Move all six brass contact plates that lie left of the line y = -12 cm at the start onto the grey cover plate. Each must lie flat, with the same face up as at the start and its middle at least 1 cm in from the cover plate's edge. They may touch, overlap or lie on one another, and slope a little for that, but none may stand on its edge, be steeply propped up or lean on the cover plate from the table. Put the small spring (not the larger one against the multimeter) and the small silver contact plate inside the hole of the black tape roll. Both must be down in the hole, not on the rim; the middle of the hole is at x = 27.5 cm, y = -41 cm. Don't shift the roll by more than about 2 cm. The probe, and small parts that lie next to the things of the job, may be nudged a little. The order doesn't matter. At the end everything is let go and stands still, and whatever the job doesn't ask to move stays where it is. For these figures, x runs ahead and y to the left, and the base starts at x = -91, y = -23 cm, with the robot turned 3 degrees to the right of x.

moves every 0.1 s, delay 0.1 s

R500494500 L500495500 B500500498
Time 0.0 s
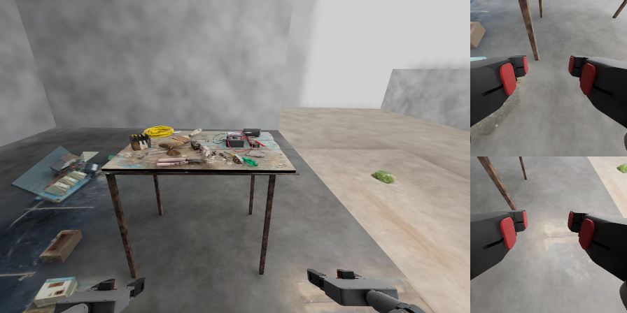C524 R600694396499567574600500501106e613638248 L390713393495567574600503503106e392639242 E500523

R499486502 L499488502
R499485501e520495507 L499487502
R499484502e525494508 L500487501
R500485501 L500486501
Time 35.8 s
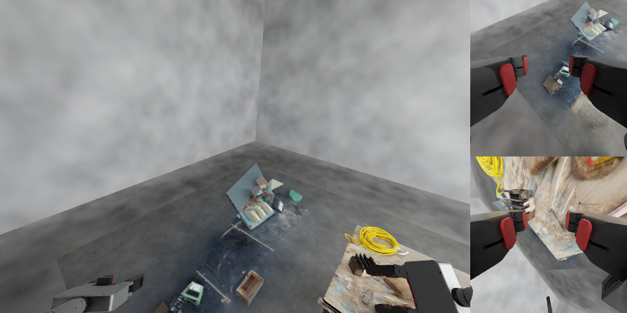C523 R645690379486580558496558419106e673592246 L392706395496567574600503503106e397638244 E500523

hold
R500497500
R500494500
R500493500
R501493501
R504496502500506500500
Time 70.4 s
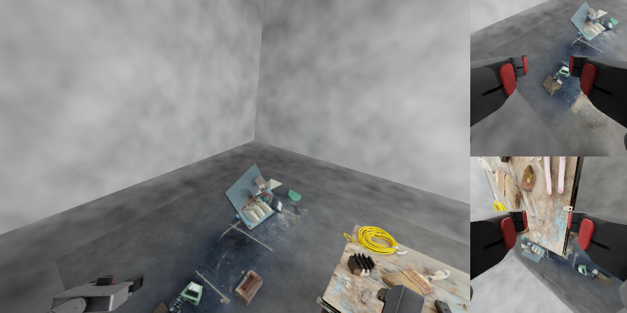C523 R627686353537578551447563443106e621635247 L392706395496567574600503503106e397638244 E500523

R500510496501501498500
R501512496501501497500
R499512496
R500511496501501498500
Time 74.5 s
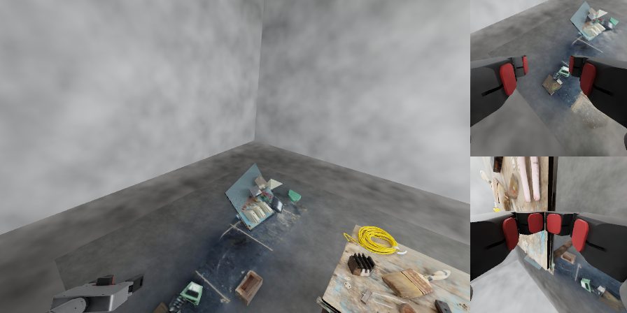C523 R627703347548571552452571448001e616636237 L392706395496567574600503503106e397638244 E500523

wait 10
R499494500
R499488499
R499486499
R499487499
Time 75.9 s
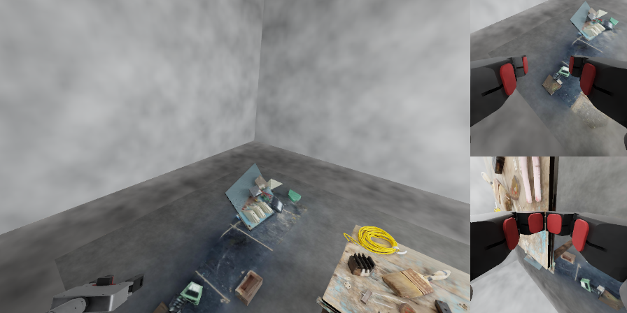C523 R627701346548571551452570448001e616636237 L392706395496567574600503503106e397638244 E500523

R500487500
R501486501
R501486501
R501486501
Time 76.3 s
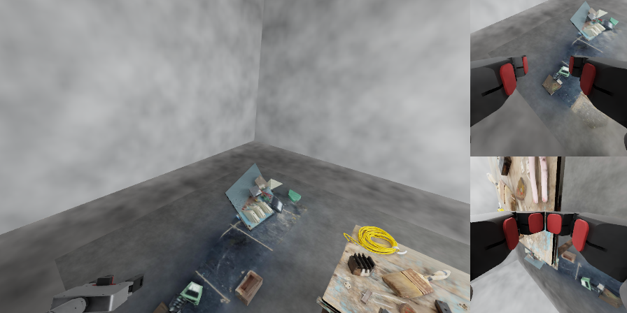C523 R627695346548571552452570448001e615636239 L392706395496567574600503503106e397638244 E500523

R501485501
R500488501
R500495500
hold
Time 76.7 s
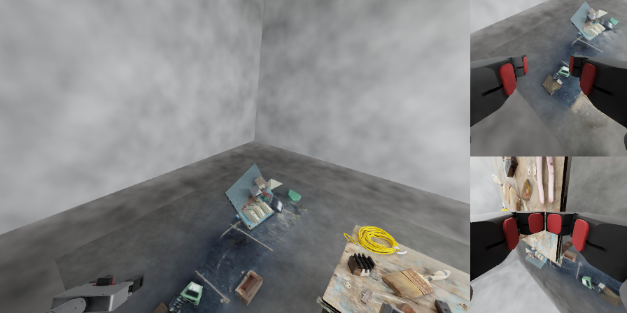C523 R627690347548571552452570448001e615636240 L392706395496567574600503503106e397638244 E500523

hold
hold
R505497498500501500500
R511495496
R513495495500501501500
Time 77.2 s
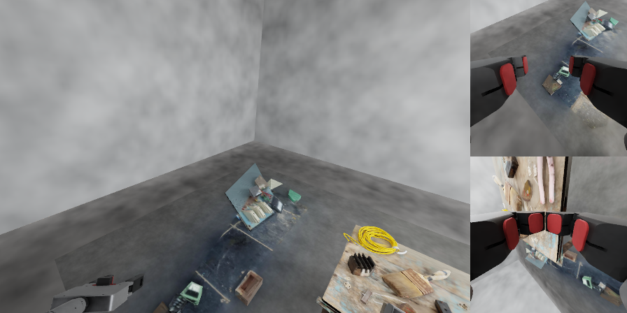C523 R628689346548571551451570448001e615636240 L392706395496567574600503503106e397638244 E500523

R512495494499502501500
R512495494
R512495495500501501500
R510496496
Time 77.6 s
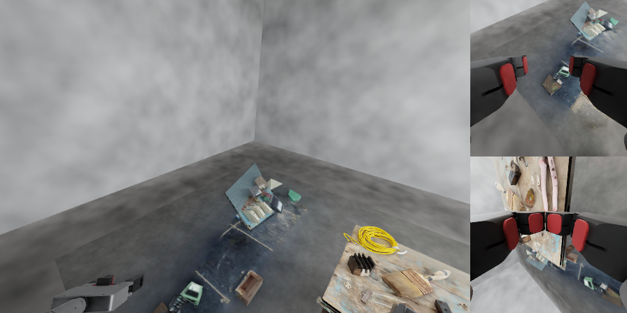C523 R633687344548572550449569449001e617636239 L392706395496567574600503503106e397638244 E500523

R510497495499501501500
R512497495
R513496494499501501500
R512496494e500500495
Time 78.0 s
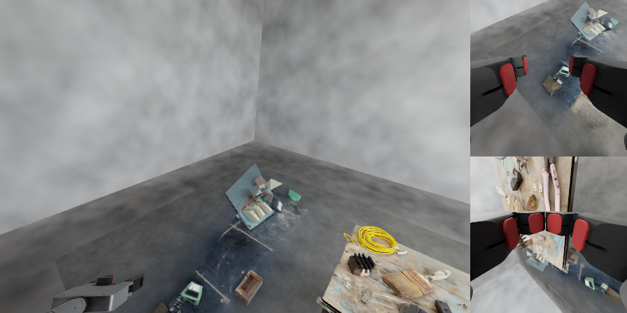C523 R639686342548573548447568449001e620635238 L392706395496567574600503503106e397638244 E500523

R512497494500502501500e499500494
R513497494
R513496495499501501500
R512496495
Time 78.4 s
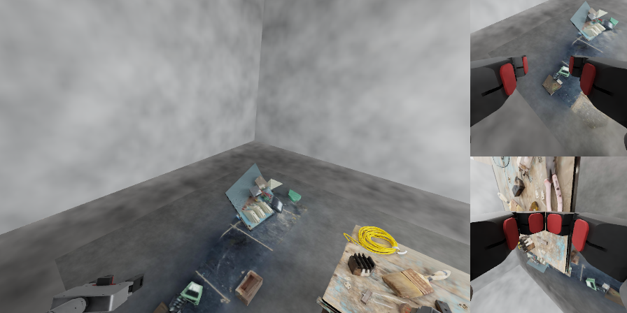C523 R644685339548575547445567449001e622635235 L392706395496567574600503503106e397638244 E500523

R512497494499501501500
R513497495e499500496
R513498494499502501500e498500495
R512498494
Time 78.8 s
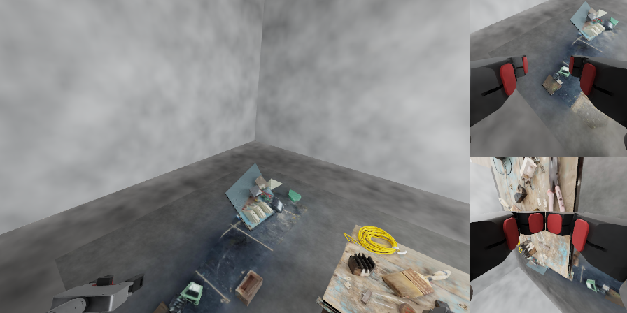C523 R649683337548576545444566449001e624634234 L392706395496567574600503503106e397638244 E500523

R512498495
R513498494500501501500
R513498494499502501500
R511498495e499500499
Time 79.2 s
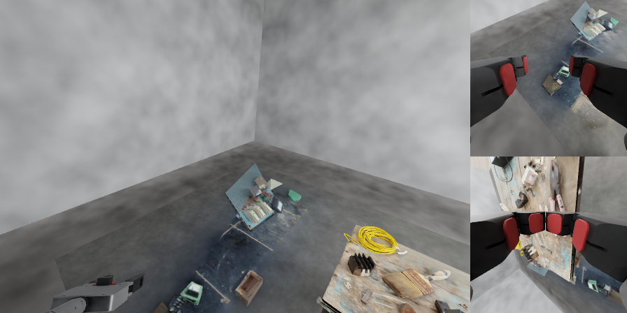C523 R654683334547577544442564450001e625634232 L392706395496567574600503503106e397638244 E500523

R511498495500501501500e499500496
R513499494500502501500
R513499494
R512499495499501501500
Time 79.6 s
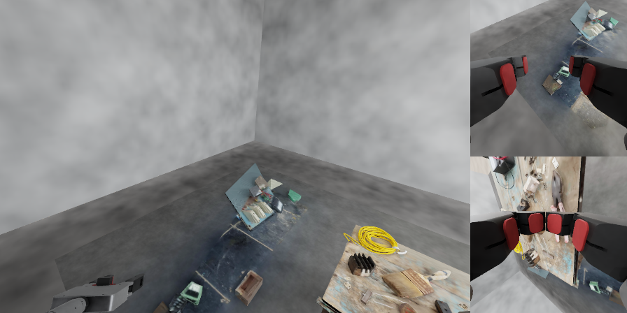C523 R660682332548577542440563451001e626634231 L392706395496567574600503503106e397638244 E500523

R513500495
R513499495499501501500
R513499494e500500498
R511499494500501501500e498501497
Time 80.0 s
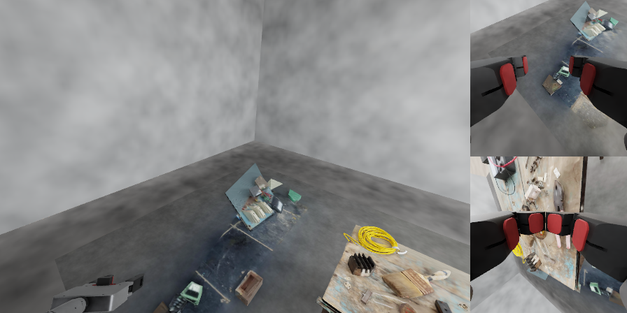C523 R665682330547579540439562451001e629633230 L392706395496567574600503503106e397638244 E500523

R511500495500502501500
R512500495
R512500494499501501500
R513500494
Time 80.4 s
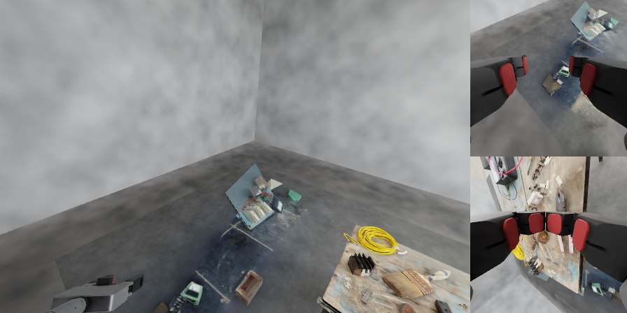C523 R670682327547579539437561452001e629632228 L392706395496567574600503503106e397638244 E500523

R513500494499501501500
R512499495499502501500e501500501
R512500495e500500500
R512500495500501501500
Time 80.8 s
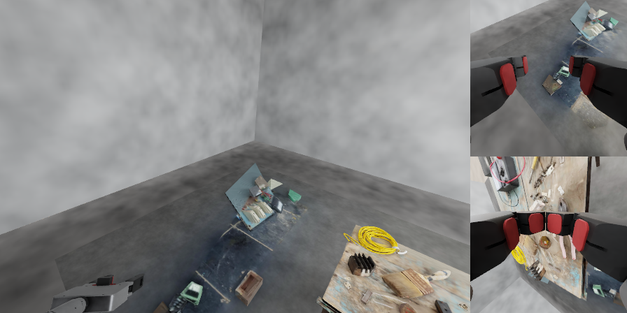C523 R676681325547580537435560453001e631632228 L392706395496567574600503503106e397638244 E500523

R511500494
R512499495499501501500
R513500495e504499503
R513499495500502501500
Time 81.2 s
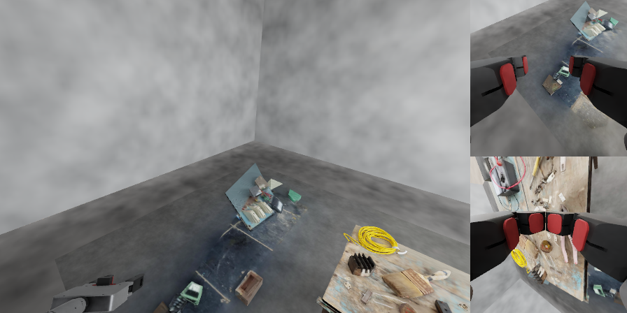C523 R681681323546581536434558453001e633631227 L392706395496567574600503503106e397638244 E500523

R512500494
R512500494499501501500
R513500494
R512500495499501501500
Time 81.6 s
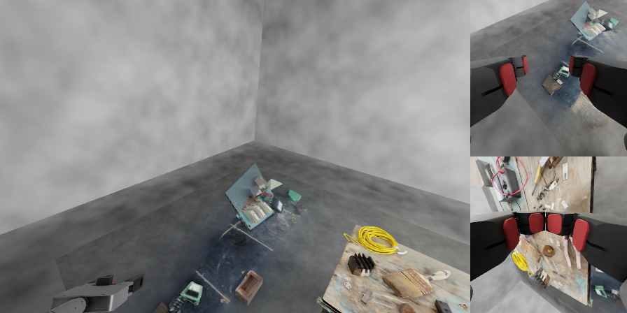C523 R686682320545582535432557454001e635630226 L392706395496567574600503503106e397638244 E500523

R511500495
R512499495500502501500
R513500495
R513500494499501501500
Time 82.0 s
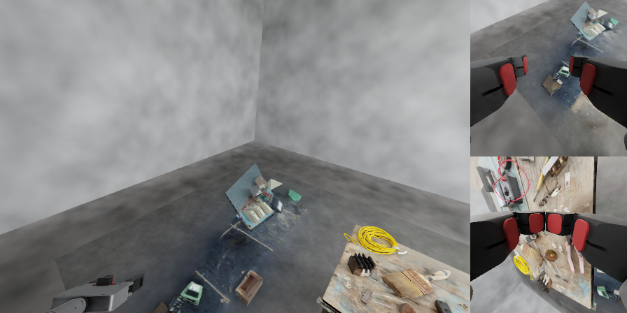C523 R691682318545583533430556455001e637629226 L392706395496567574600503503106e397638244 E500523

R513499494
R513500494499501501500
R512500495499502501500e503499504
R511500495
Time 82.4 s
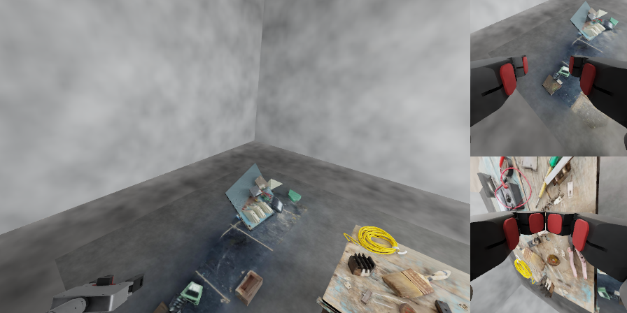C523 R697682315544584531429554455001e640628225 L392706395496567574600503503106e397638244 E500523

R511499495500501501500
R512499495
R513500495499501501500
R513500494
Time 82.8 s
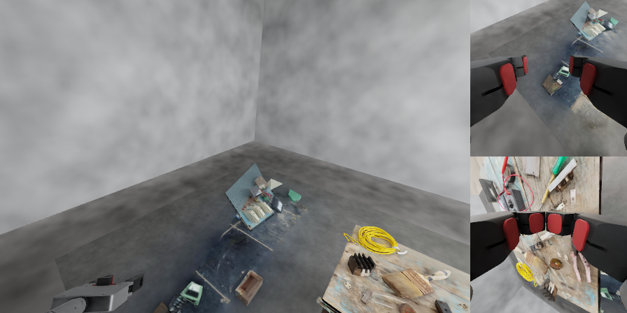C523 R702682313544585530427553456001e641627225 L392706395496567574600503503106e397638244 E500523

R513499494499502501500
R513499495
R513500495500501501500
R511500495
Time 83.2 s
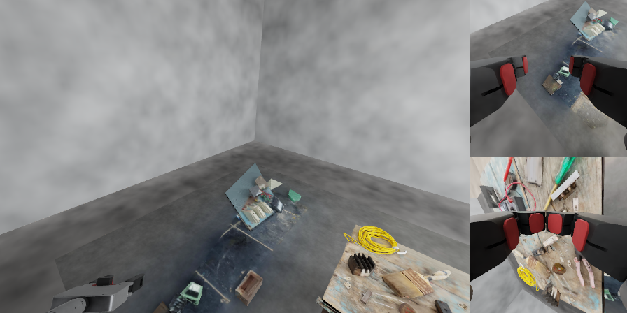C523 R708682311543586528425551457001e644626226 L392706395496567574600503503106e397638244 E500523

R511500495499501501500
R512500495
R513499495500502501500
R513500494
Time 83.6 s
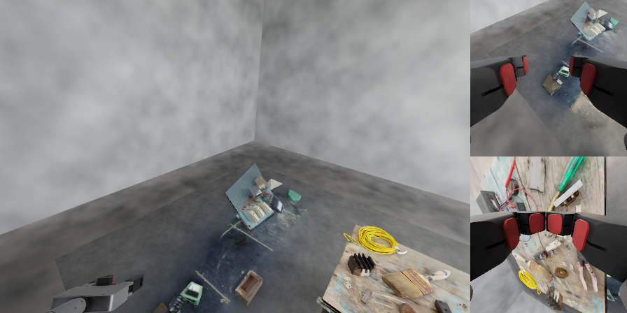C523 R712682309542587526424550458001e646624226 L392706395496567574600503503106e397638244 E500523

R513500494499501501500
R513499494
R513499495499502501500
R511500495
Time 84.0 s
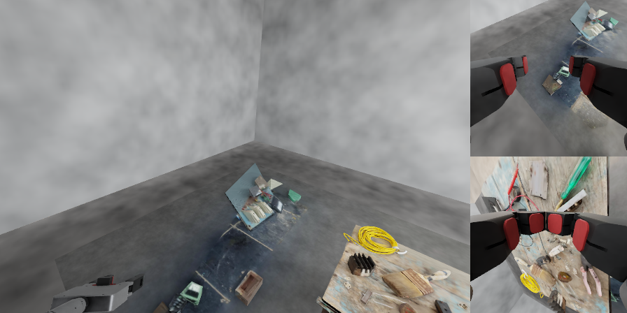C523 R718682306541588525423548459001e649623226 L392706395496567574600503503106e397638244 E500523

R511500495
R513501495500501501500
R513501495
R513501495499501501500
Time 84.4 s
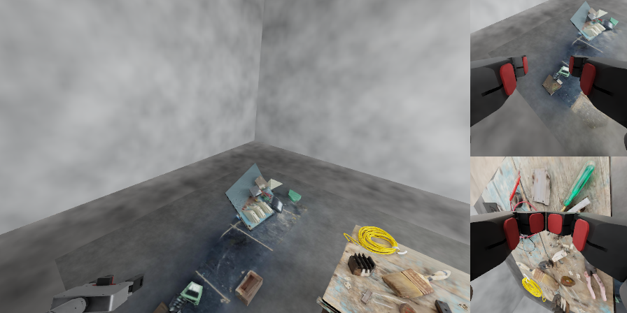C523 R723683304541588523421547460001e651621226 L392706395496567574600503503106e397638244 E500523

R513501494499502501500
R513501494
R512501495499501501500
R511501495
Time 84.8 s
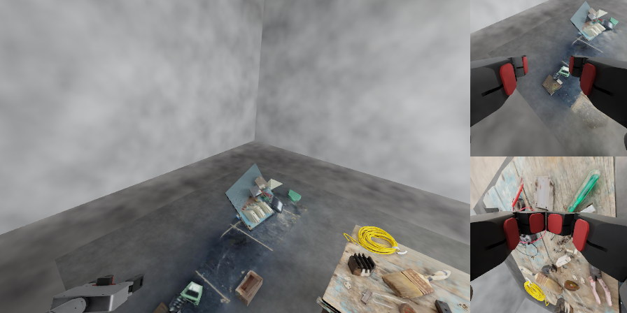C523 R728683301540589522420545461001e653620226 L392706395496567574600503503106e397638244 E500523

R512501495500501500500
R512503495500502501500
R512503495
R513503495499501501500
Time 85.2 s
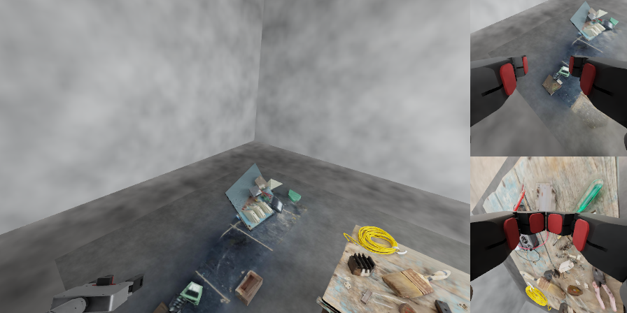C523 R734685299539590520419544462001e656618227 L392706395496567574600503503106e397638244 E500523

R513503495
R513502495499501500500
R513503494499502501500
R512503495
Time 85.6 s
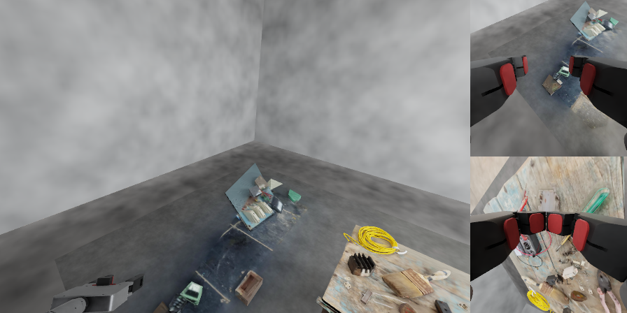C523 R739686297539591518418543463001e658616228 L392706395496567574600503503106e397638244 E500523

R512503495
R512504495500501501500
R511504495
R509503496499501501500
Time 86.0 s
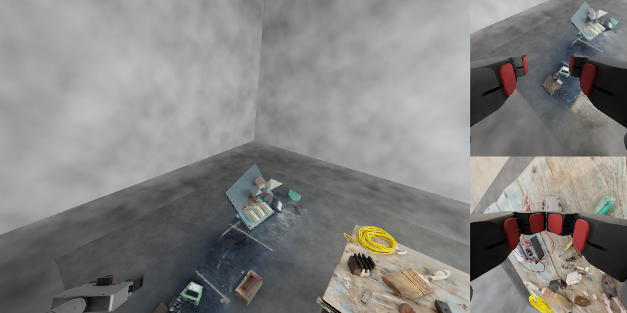C523 R744688294538591517416541464001e660614228 L392706395496567574600503503106e397638244 E500523

R508503497
R508502497
R507502497500501500500
R507502497
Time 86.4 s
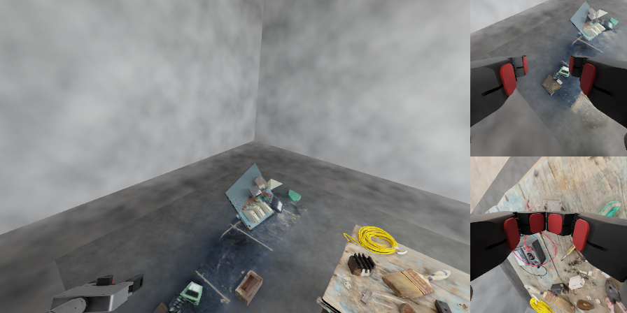C523 R747689293537592516416540464001e661613229 L392706395496567574600503503106e397638244 E500523

R506502498
R505501498499501501500
R503500499
R503500499
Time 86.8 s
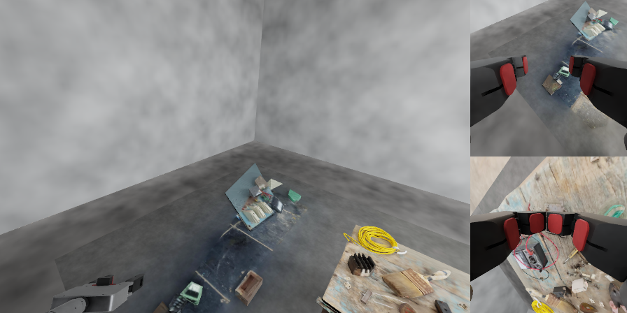C523 R750690292537592515415540465001e662612230 L392706395496567574600503503106e397638244 E500523

R503502498
R504502498
R504501499
R504501499
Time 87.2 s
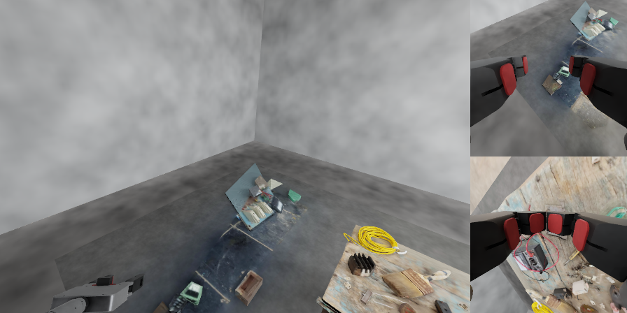C523 R751691291536592515415539465001e663611230 L392706395496567574600503503106e397638244 E500523

R503501499
R503501498
R503501498500501500500
R503501499
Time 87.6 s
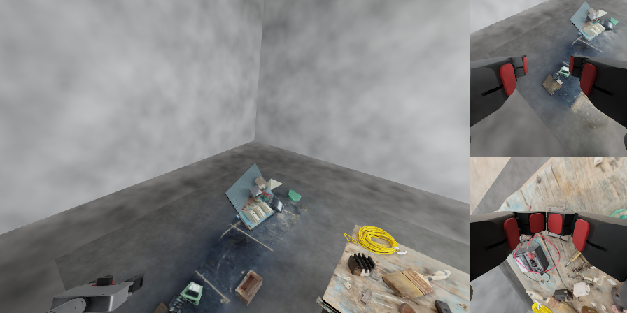C523 R752691291536592515415539465001e663611230 L392706395496567574600503503106e397638244 E500523

R504501499
R504501498
R503501498
R502501499
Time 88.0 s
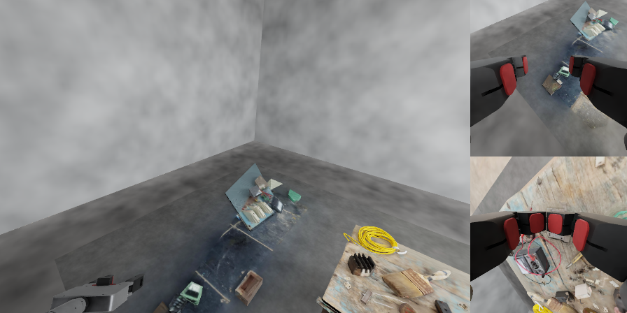C523 R753692290536592514415539466001e663611231 L392706395496567574600503503106e397638244 E500523

hold
hold
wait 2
R500502502
R500504504
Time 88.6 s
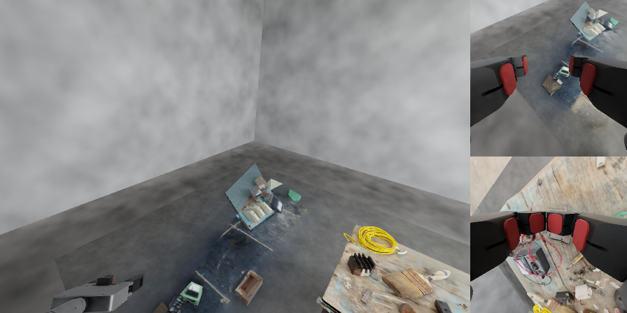C523 R754692290536592514415539466001e663611231 L392706395496567574600503503106e397638244 E500523

R500504504
R500503504
R500503504
R500503503
